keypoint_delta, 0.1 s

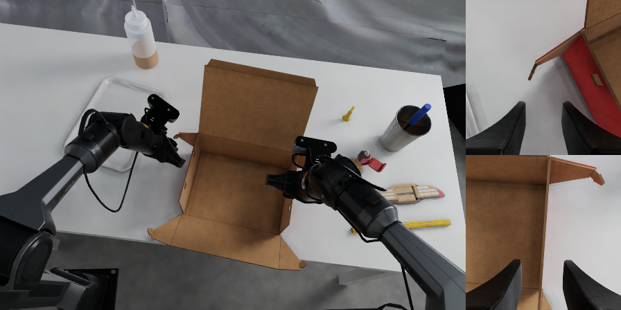R 173 713 248, -3 96 26, 99 7 -14, 33. L -118 749 360, 29 91 29, 78 -4 -63, 31. Camera 851, 4 91 41, 100 -5 0

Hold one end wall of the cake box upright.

R492518501518505497509500492 L499489504498496515505493510
